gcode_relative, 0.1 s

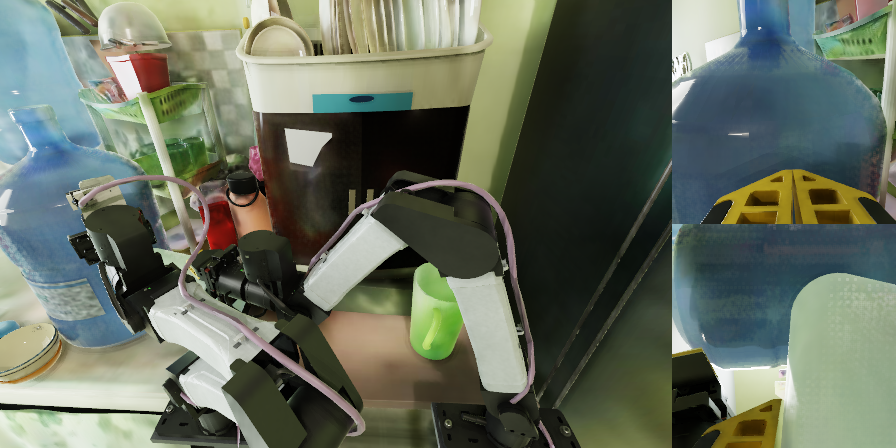R 159 302 212, 36 93 -1, 0 -1 -100, 9. L 166 439 321, 67 71 22, 73 -68 0, 0. Camera -259 1 559, 85 8 -52, 7 -100 -3

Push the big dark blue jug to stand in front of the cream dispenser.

T1 G91 G1 X2.0 Y3.1 Z-1.1 A0.0 B0.0 C-0.2 S0.0
T2 G91 G1 X1.2 Y1.8 Z0.0
